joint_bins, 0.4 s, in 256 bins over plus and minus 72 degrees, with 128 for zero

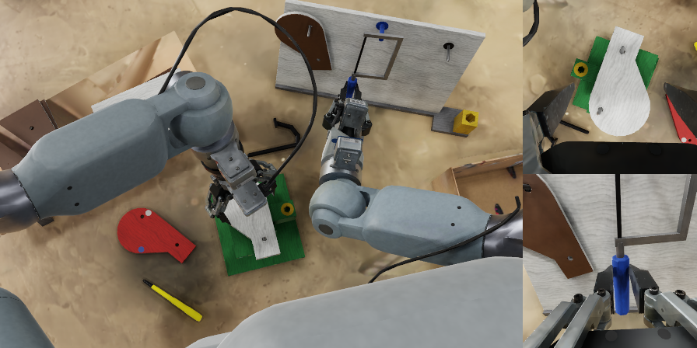R joints -45 60 -44 82 51 26 72, 491 -222 160, 86 -37 -37, -39 -92 0, 18. L joints 2 -57 64 -95 7 -6 74, 279 28 209, -35 -17 -92, -38 92 -2, 93. Camera 112 45 1191, 22 -5 -97, -21 -98 0

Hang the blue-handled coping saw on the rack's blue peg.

125 129 132 128 126 126 127 0 127 128 130 128 127 129 127 238
